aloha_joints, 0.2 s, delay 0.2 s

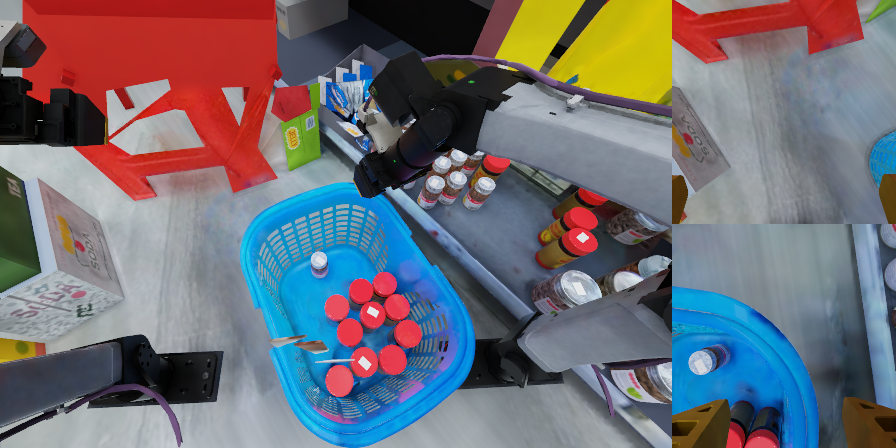R joints 35 92 78 -52 1 8, 310 -95 286, 34 21 -92, 46 -89 -4, 54. L joints 12 77 98 -83 6 11, 277 351 435, 47 0 -88, -2 -100 -1, 93. Camera -13 8 694, 49 -4 -87, -4 -100 2
[0.203, 1.345, 1.710, -1.451, 0.097, 0.197, 1.00, 0.611, 1.612, 1.356, -0.910, 0.022, 0.145, 0.58]

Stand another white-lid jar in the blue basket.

[0.203, 1.345, 1.710, -1.451, 0.097, 0.197, 1.00, 0.344, 1.844, 1.710, -1.196, 0.093, 0.361, 0.58]
